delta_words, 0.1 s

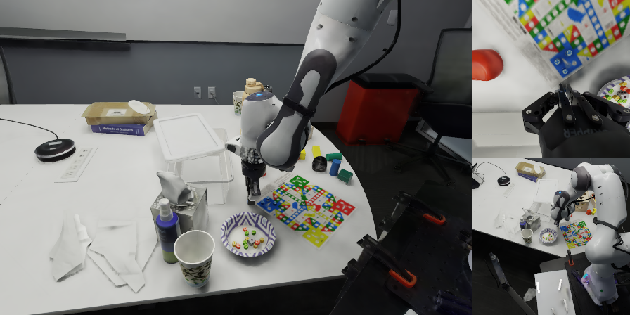R 68 569 604, 1 100 -1, 12 -1 -99, 13. Camera 590, 2 56 83, 100 -4 0

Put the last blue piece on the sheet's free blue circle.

R left 5 down 2 away 3 tipaway 1 cw 1 tipleft 1 close 13
